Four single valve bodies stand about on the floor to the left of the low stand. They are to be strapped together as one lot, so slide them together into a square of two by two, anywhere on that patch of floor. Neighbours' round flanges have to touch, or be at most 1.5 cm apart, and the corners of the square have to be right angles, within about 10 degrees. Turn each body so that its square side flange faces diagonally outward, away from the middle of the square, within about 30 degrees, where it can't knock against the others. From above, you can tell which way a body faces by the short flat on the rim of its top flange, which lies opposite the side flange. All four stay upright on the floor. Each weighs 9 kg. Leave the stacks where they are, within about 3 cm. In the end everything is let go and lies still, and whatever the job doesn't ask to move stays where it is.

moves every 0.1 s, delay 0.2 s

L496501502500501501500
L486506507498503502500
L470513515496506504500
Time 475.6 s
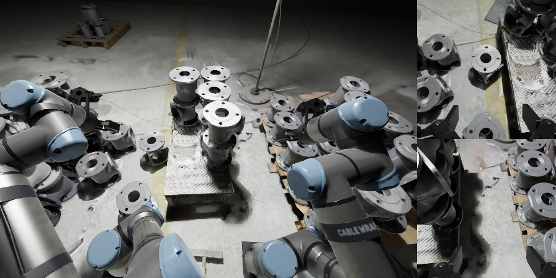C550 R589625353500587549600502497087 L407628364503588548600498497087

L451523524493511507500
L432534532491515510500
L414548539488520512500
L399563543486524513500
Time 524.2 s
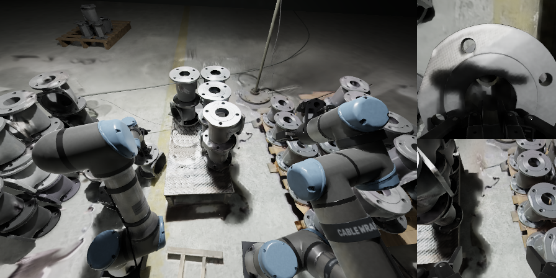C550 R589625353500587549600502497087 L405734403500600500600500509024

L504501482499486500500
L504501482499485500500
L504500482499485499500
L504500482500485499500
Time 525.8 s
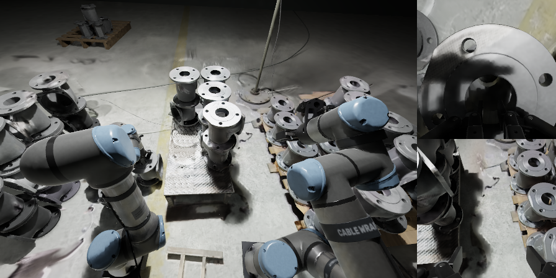C550 R589625353500587549600502497087 L408734389500600500584500554024

L507502487499490499500
L506502489500491499500
L507502489500491499500
L507503489500491499500
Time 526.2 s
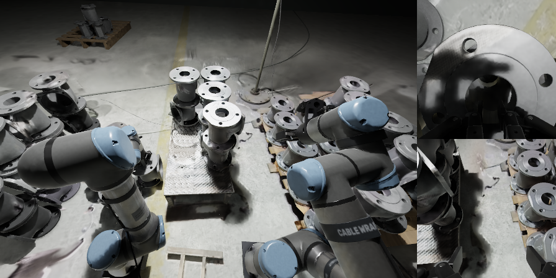C550 R589625353500587549600502497087 L409734386499600500579501561024

L507503489499491499500
L506502490499493499500
L506502491499494499500
L506502491499494500500
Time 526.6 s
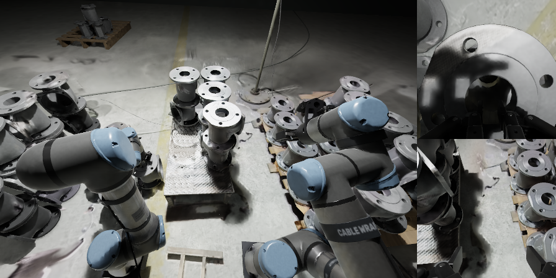C550 R589625353500587549600502497087 L410734384499600501574500567024

L506502491499494500500
L506502492499494500500
L506502492499495499500
L505502492499494499500
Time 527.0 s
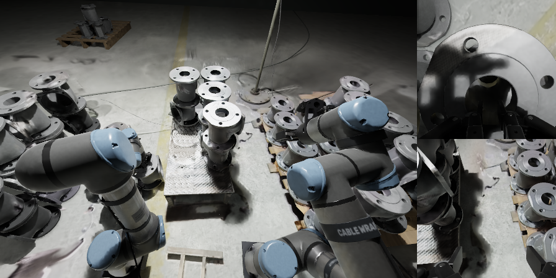C550 R589625353500587549600502497087 L411734383499600501571500571024

L505502493499494499500
L505503493499494499500
L505502493499494499500
L505502494499495499500
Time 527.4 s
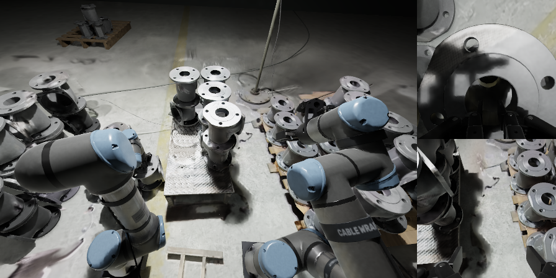C550 R589625353500587549600502497087 L411734381499600500567500574024

L505502494499493499500
L505501494499490499500
L504500495499490500500
L503500497499490500500
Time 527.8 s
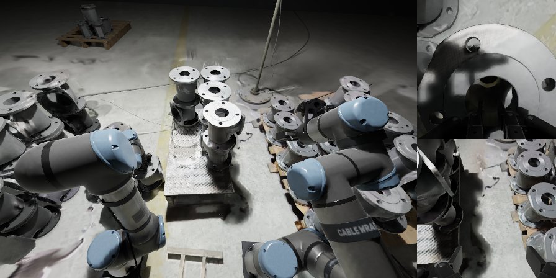C550 R589625353500587549600502497087 L412735381499600500564500577024

L501500498500491500500
L500501499500492500500
L500502499500494499500
L500502499500496499500
